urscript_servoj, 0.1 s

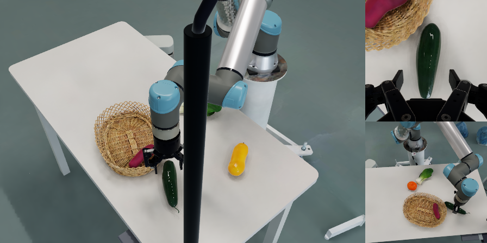R joints 149 -128 -73 -69 90 148, 492 555 83, 0 1 -100, -100 -1 0, 74. Camera 572 1229 1012, -13 -67 -73, -98 18 0
servoj([2.5938, -2.2320, -1.2720, -1.2057, 1.5682, 2.5855])
rq_move(41)

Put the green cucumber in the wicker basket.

servoj([2.5966, -2.2377, -1.2768, -1.2008, 1.5661, 2.6039])
rq_move(39)
